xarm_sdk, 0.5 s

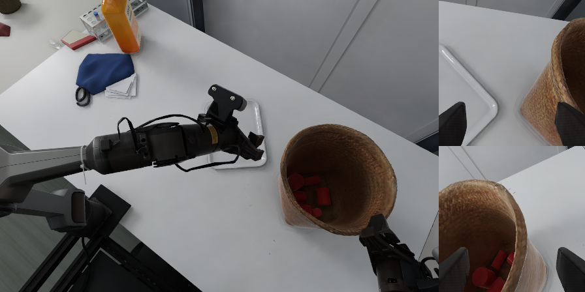R 352 -303 285, 83 8 -55, -17 -91 -39, 72. L 378 34 282, 70 -29 -65, -13 -95 29, 73. Camera 157 -50 762, 30 22 -93, 58 -81 0
right.set_servo_cartesian([352.0, -303.3, 284.8, -144.9, -47.5, -37.7])
right.set_gripper_position(615)
left.set_servo_cartesian([377.9, 33.9, 281.8, 156.3, -44.4, 9.5])
left.set_gripper_position(622)

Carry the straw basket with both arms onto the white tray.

right.set_servo_cartesian([395.3, -309.3, 275.5, -152.1, -42.1, -23.8])
right.set_gripper_position(612)
left.set_servo_cartesian([413.4, -52.4, 269.7, 153.7, -42.3, 14.5])
left.set_gripper_position(612)
